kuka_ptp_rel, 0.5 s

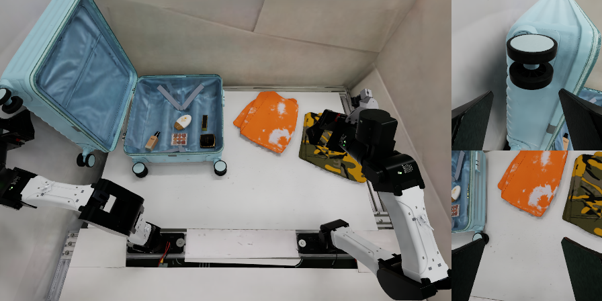R joints 17 54 79 -53 6 23, 252 -235 353, 87 16 -46, 1 -95 -31, 95. L joints 77 83 73 39 64 -41, 238 627 439, 96 18 21, 13 -96 24, 81. Camera -168 52 955, 51 1 -86, 0 -100 0

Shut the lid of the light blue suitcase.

L: PTP_REL {A1 -0.03, A2 -0.25, A3 -0.06, A4 -0.41, A5 -0.37, A6 0.37}
L: GRIP(81.5)
